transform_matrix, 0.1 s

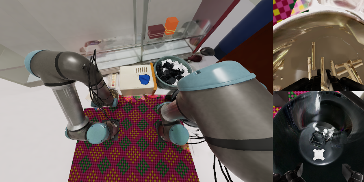R 227 -571 94, -1 0 -100, 100 -8 -1, 87. L 335 352 -169, 1 -2 -100, 91 41 0, 14. Camera 67 9 747, 38 1 -93, 2 -100 -1
right matrix: 0.084 0.996 -0.006 0.227 0.996 -0.084 -0.004 -0.571 -0.004 -0.006 -1.000 0.094; gripper: 0.087
left matrix: -0.411 0.912 0.014 0.335 0.911 0.411 -0.023 0.352 -0.027 0.003 -1.000 -0.169; gripper: 0.014

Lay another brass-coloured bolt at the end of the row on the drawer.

right matrix: 0.084 0.996 -0.006 0.227 0.996 -0.084 -0.004 -0.571 -0.005 -0.006 -1.000 0.094; gripper: 0.088
left matrix: -0.411 0.912 0.014 0.336 0.911 0.411 -0.024 0.352 -0.028 0.003 -1.000 -0.174
